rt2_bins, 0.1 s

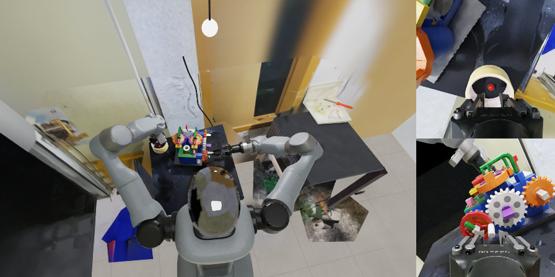R 473 -38 76, 2 97 -22, 86 -13 -50, 28. L 581 293 66, 23 13 -96, -50 86 0, 29. Camera -173 16 1247, 54 -3 -84, -8 -100 -2

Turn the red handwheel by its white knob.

0 128 128 128 128 128 128 255 128 128 128 128 128 128 182
